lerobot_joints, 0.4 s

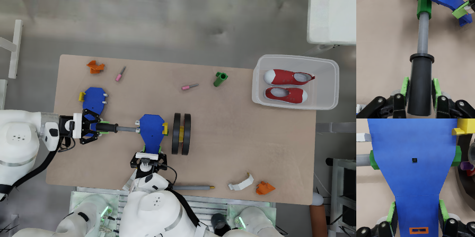R joints 13 21 56 -121 -73 124 116, 350 110 63, 64 0 -77, 1 -100 0, 59. L joints -8 -10 16 -146 -52 118 132, 424 310 79, 0 -73 -69, -100 -1 1, 33. Camera 448 11 819, 5 0 -100, 8 -100 0
{"right_j1.pos": 13.4, "right_j2.pos": 20.8, "right_j3.pos": 55.8, "right_j4.pos": -120.8, "right_j5.pos": -73.2, "right_j6.pos": 123.7, "right_j7.pos": 116.4, "right_grip.pos": 70, "left_j1.pos": -7.9, "left_j2.pos": -10.5, "left_j3.pos": 16.4, "left_j4.pos": -145.8, "left_j5.pos": -52.1, "left_j6.pos": 117.9, "left_j7.pos": 131.8, "left_grip.pos": 39}

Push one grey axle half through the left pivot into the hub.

{"right_j1.pos": 13.4, "right_j2.pos": 20.8, "right_j3.pos": 55.8, "right_j4.pos": -120.8, "right_j5.pos": -73.2, "right_j6.pos": 123.7, "right_j7.pos": 116.4, "right_grip.pos": 22, "left_j1.pos": -8.7, "left_j2.pos": -11.3, "left_j3.pos": 15.4, "left_j4.pos": -146.6, "left_j5.pos": -53.1, "left_j6.pos": 119.1, "left_j7.pos": 131.1, "left_grip.pos": 0}
